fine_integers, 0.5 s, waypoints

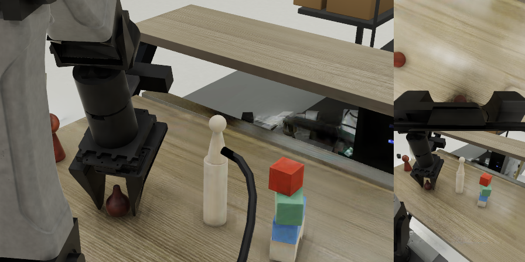R 235 147 15, 30 12 -95, 38 -93 1, 47. Camera -209 -357 472, 68 57 -47, 64 -77 0
23548,14708,1465,-29881,-5851,-4943,4663

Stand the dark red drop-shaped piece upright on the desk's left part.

23642,14762,8210,-29874,-5847,-4933,7367
